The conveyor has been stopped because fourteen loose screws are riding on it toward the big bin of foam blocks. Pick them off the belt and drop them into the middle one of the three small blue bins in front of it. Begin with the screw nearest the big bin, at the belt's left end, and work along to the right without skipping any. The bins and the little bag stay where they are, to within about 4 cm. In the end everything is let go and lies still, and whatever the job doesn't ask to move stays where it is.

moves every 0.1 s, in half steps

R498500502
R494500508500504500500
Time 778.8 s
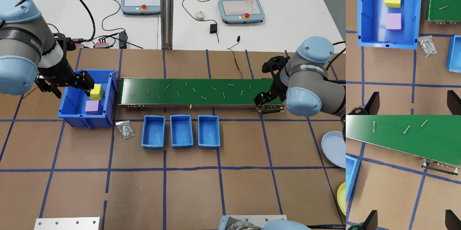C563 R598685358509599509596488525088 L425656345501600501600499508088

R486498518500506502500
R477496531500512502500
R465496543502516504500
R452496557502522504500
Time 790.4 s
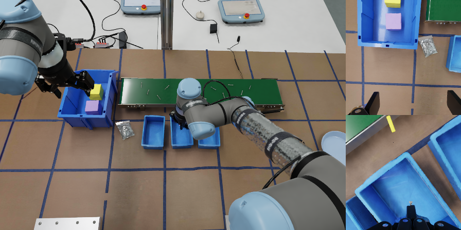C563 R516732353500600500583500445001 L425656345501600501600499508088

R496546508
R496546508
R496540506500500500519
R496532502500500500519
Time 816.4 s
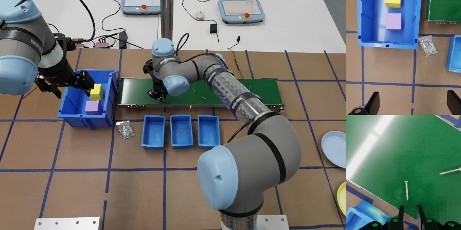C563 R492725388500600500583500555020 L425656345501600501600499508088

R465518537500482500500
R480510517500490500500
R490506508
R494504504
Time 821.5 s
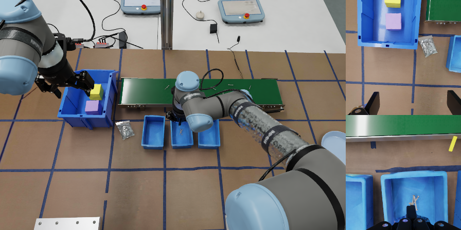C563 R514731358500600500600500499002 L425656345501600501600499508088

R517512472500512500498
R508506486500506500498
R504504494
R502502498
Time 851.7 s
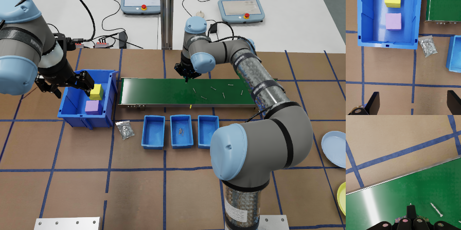C563 R522719409500600500595499470001 L425656345501600501600499508088

R500494500
R500494500
R500496500
R500496500
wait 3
R496498494500498500499
R491504474500494500499
R484512442500488500499
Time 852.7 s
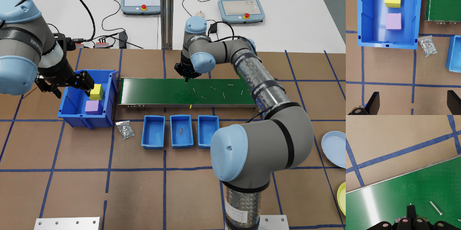C563 R522719408500600500596499470001 L425656345501600501600499508088

R475524403500480500499
R468534365500472500499
R465542331500468502499
R467550305500464502499
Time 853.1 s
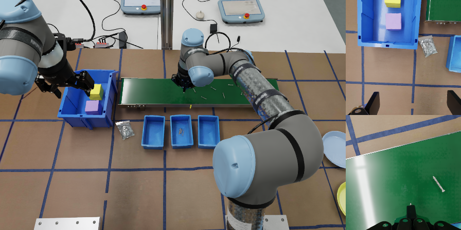C563 R519722394501600500598499480001 L425656345501600501600499508088

R472554289500462502499
R478556285500462500499
R485554296500464500499
R491548320500470500499
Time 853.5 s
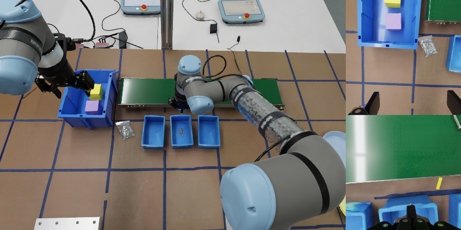C563 R516728369500600500600500495001 L425656345501600501600499508088

R496538362500476500499
R498526408500484500499
R499516446500492500499
R501510472
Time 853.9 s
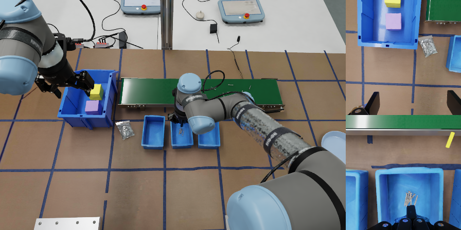C563 R516732356500600500600500503001 L425656345501600501600499508088

R500506486
R500502494
hold
hold
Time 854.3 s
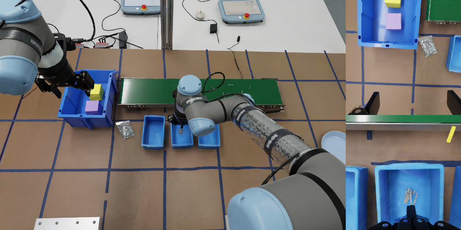C563 R516732355500600500600500503001 L425656345501600501600499508088

hold
R498514500
R500526500
R500538500
R500548498
R500546498
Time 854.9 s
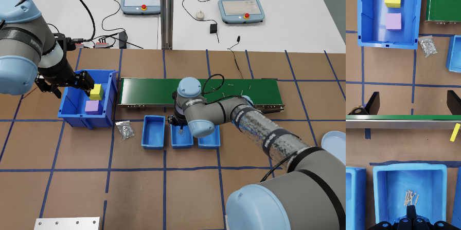C563 R516735355500600500600500503001 L425656345501600501600499508088

R500540500500500500519
R500532500500500500519
R500480500500500500519
R500430500500500500519
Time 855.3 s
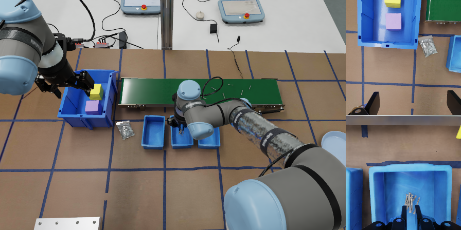C563 R516738354500600500600500503017 L425656345501600501600499508088

R509390526500500500506
R519360555
R519386551
R517420540
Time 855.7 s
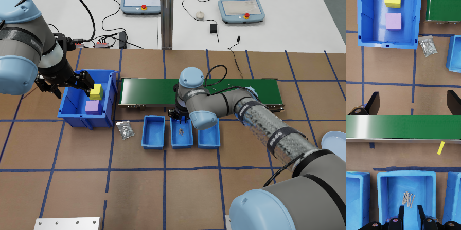C563 R517726358500600500600500504020 L425656345501600501600499508088

R509452524
R506476514
R504488508
R502494504
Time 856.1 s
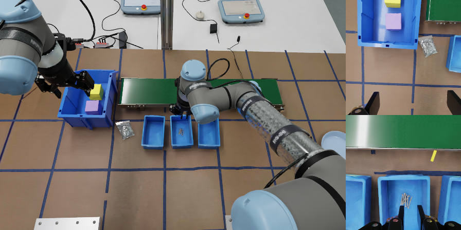C563 R518720361500600500600500504020 L425656345501600501600499508088

R502496502
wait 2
R503500522500494500500
R516506570500484500500
R534516635500468500500
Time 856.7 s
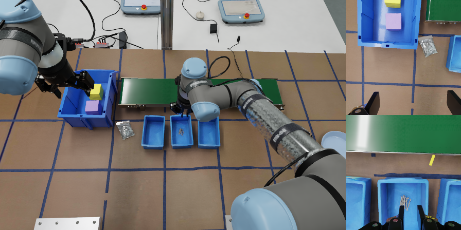C563 R519719364500600500600500506020 L425656345501600501600499508088

R557530694498454500500
R578542730498444500500
R565538686498456500500
R571542674500458500500
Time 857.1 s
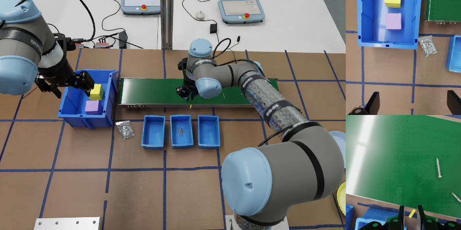C563 R526723388500600500597500525020 L425656345501600501600499508088

R560538634500466500500
R544530593500476500500
R528522559500484500500
R515516530498492500500
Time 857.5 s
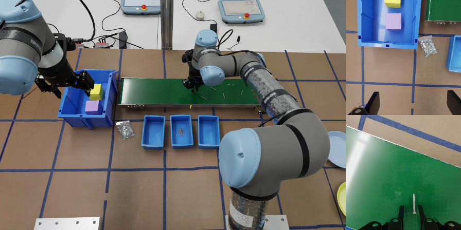C563 R532726401500600500593500536020 L425656345501600501600499508088

R508512514
R502508506
R500508502
R500506500
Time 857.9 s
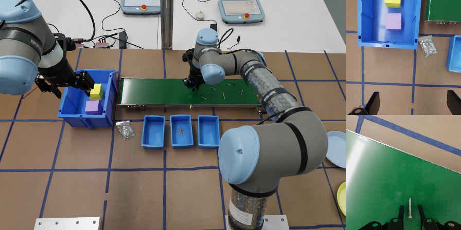C563 R532726402500600500593500537020 L425656345501600501600499508088

R500506500
R500506500
R500506500
R498506500
R498506500
R498506500
R498504500
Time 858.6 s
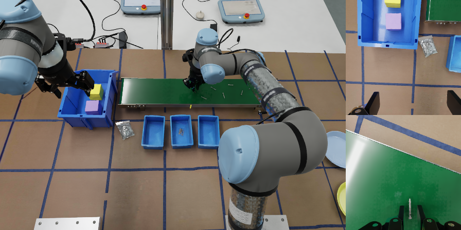C563 R532727402500600499593500537020 L425656345501600501600499508088

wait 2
R498504500500500500493
R500506500500500500493
R500506500500498500493
R500508500
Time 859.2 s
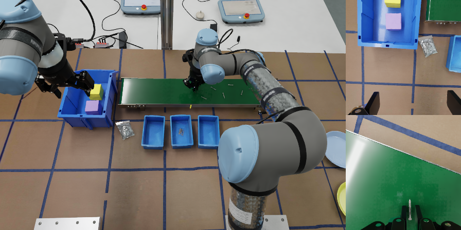C563 R532727402500600499593500537014 L425656345501600501600499508088

R500508498
R500510498
R500510498
R498510500
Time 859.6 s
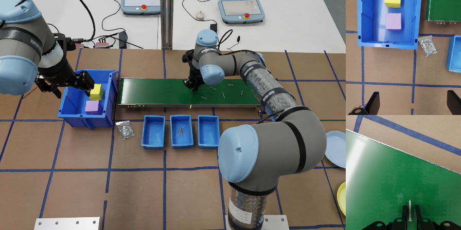C563 R532728402500600499593500538013 L425656345501600501600499508088

R498510500
R498510500
R500510498
R500508498
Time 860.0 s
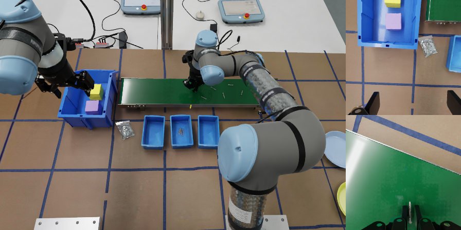C563 R532729402500600499593500538013 L425656345501600501600499508088

R500506498
R500504498
hold
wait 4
R500500498500500500487
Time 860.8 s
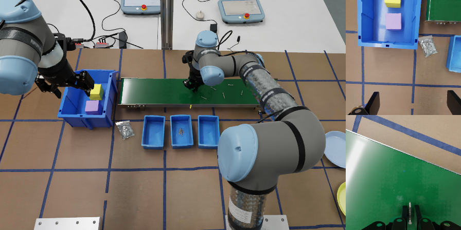C563 R532729402500600500593500538013 L425656345501600501600499508088

R500498498500498500487
R500498498500498500487
hold
R496450488
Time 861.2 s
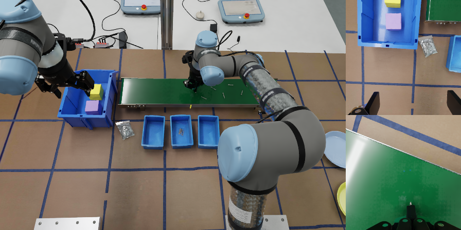C563 R532729402500600500592500538002 L425656345501600501600499508088

R493406480
R492408482
R494422486
R496450490
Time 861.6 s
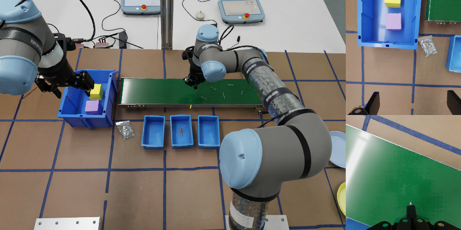C563 R532721400500600499592500539002 L425656345501600501600499508088

R498472494
R498484498
R498490500
R498492500
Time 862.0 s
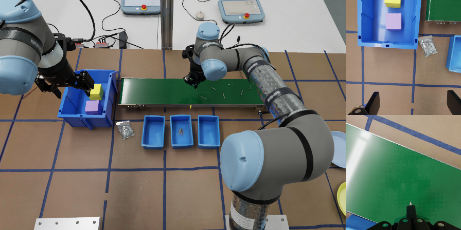C563 R532718400500600499592500539002 L425656345501600501600499508088

R498494500
R498496500
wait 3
R500500498
R496502494500506500498
R492506486500514500499
R485510474500524500499
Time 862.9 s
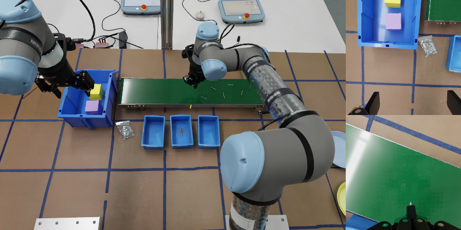C563 R531718399500600500593500537002 L425656345501600501600499508088

R479516461500536500498
R473520449500546500499
R470522439500554498499
R466526429500562498499
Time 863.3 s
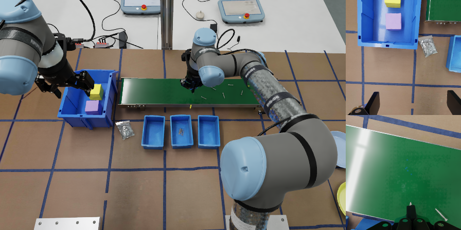C563 R528720393500600500598500520002 L425656345501600501600499508088

R464528419500568498498
R462532413500574498499
R463534405500578500498
R465534401500582500499
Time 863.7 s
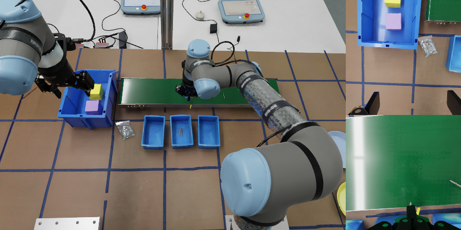C563 R523723383501600500599499490002 L425656345501600501600499508088

R467534399500582500498
R469534397500582500499
R471534399500580500499
R475534401500578500498
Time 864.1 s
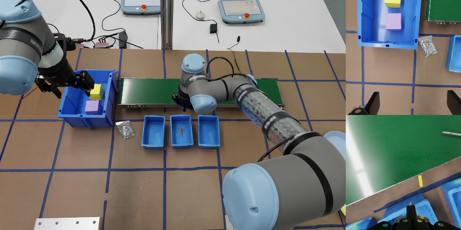C563 R519727371500600499590499457002 L425656345501600501600499508088

R477532405500574500499
R480530411500568500499
R484526420500560500498
R488524432500550500499
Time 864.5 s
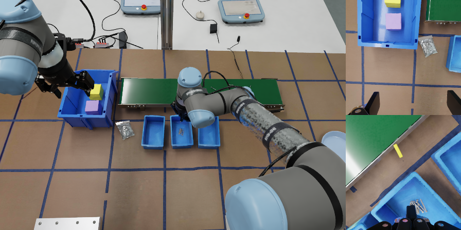C563 R516730361500600499574500433002 L425656345501600501600499508088

R492520444500540500499
R495514460500530500499
R497510474500520500498
R500506484500512500499
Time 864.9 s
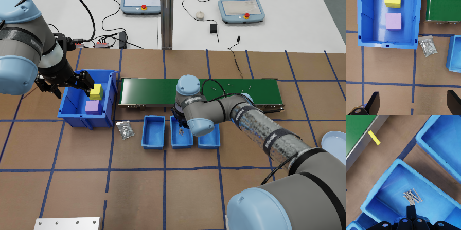C563 R515732355500600500564500423002 L425656345501600501600499508088

R500504492
R502504496
R502502498
hold
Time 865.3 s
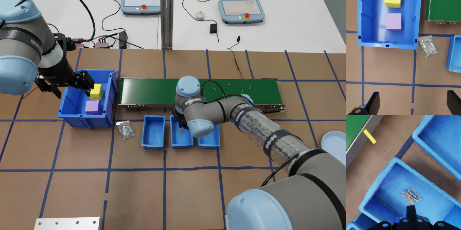C563 R515732355500600500563500422002 L425656345501600501600499508088

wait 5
R500514500
R500526500
R500536500
R500546498
R500546500
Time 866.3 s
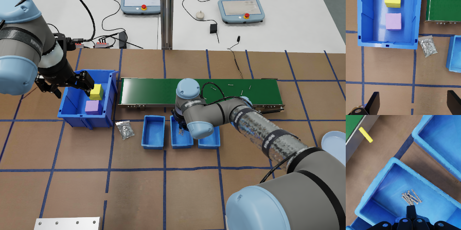C563 R516735355500600500563500422002 L425656345501600501600499508088

R500538500500500500519
R498530500500500500519
R498478500500500500519
R498430500500500500519
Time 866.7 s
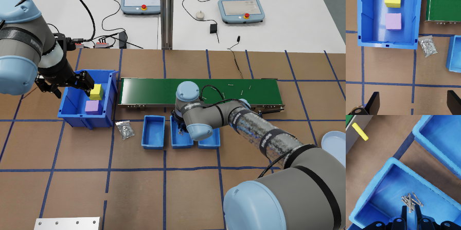C563 R516738355500600500563500422017 L425656345501600501600499508088

R515390520500500500506
R533360545
R533386543
R527418535
